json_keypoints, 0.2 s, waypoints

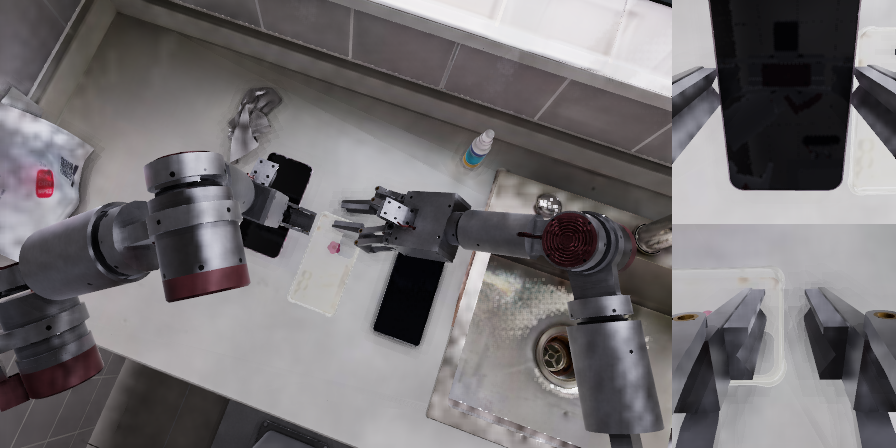R 477 25 22, 1 72 -69, 100 -2 0, 23. L 437 127 74, 21 0 -98, -2 -100 0, 71. Camera 275 -32 810, 23 8 -97, 35 -94 0
{"right": {"points": [475.7, -61.5, 105.3, 455.6, 25.1, 22.0, 498.3, 24.4, 21.9]}, "left": {"points": [411.8, 127.5, 191.1, 435.7, 81.7, 73.6, 437.5, 172.3, 73.6]}}

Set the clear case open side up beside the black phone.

{"right": {"points": [474.5, -62.1, 116.1, 453.5, 24.5, 32.8, 497.3, 23.8, 32.6]}, "left": {"points": [413.3, 129.5, 190.4, 437.0, 90.2, 72.9, 437.9, 168.6, 72.9]}}
